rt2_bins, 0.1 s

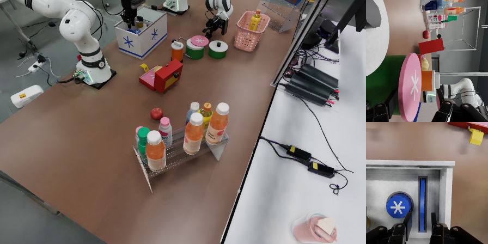R 28 -193 200, 1 -2 -100, 3 -100 2, 31. L 418 90 112, -14 -98 -17, -3 -17 99, 62. Camera 867 -1152 877, -24 54 -81, 88 47 5

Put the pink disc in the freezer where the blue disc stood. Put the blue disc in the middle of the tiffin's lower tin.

0 128 128 124 128 128 128 161 128 128 128 128 128 128 75
